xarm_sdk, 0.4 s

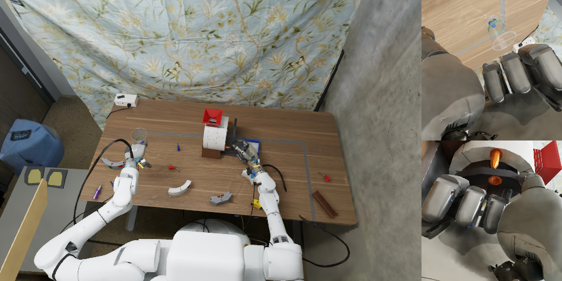R 635 -93 150, 25 94 23, -90 13 42, 19, tips -34 -157 232, -32 -186 233, -9 -152 134, 12 -153 130, 32 -157 124. L 497 356 191, 24 10 -97, 90 36 26, 95, tips -66 118 226, -70 232 225, -23 155 128, -2 156 126, 18 164 119. Camera -106 5 1329, 54 2 -84, 6 -100 1
right.set_servo_cartesian([634.9, -92.8, 150.3, 61.2, 61.0, 139.6])
right.set_gripper_position(174)
right.move_thumb(-33.8, -157.2, 232.3)
right.move_index(-31.7, -186.1, 232.5)
right.move_middle(-9.4, -151.7, 133.9)
right.move_ring(12.0, -153.3, 129.6)
right.move_little(31.9, -156.6, 123.7)
left.set_servo_cartesian([496.9, 356.2, 190.9, 165.1, -0.2, 112.0])
left.set_gripper_position(850)
left.move_thumb(-66.0, 117.6, 226.2)
left.move_index(-69.6, 231.9, 225.3)
left.move_middle(-23.0, 155.3, 127.5)
left.move_ring(-2.0, 156.2, 125.9)
left.move_little(18.4, 164.2, 119.5)

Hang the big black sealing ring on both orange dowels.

right.set_servo_cartesian([632.9, -87.7, 147.2, 58.8, 60.1, 136.7])
right.set_gripper_position(0)
right.move_thumb(-33.7, -157.3, 232.2)
right.move_index(-31.5, -185.6, 232.3)
left.set_servo_cartesian([496.9, 356.2, 190.9, 165.2, -0.1, 112.0])
